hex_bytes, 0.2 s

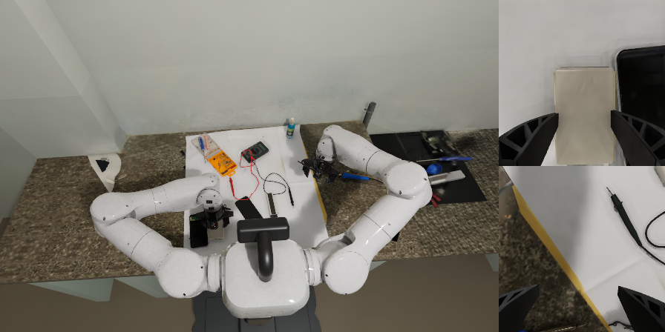R 288 1025 607, -3 100 -6, -89 0 46, 77. L -150 1097 413, 0 99 -16, -100 -1 -6, 60. Camera 1138, -1 84 55, 100 1 0

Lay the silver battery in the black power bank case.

9B89BA87C81878A5F407D8589C07E380A80177862A
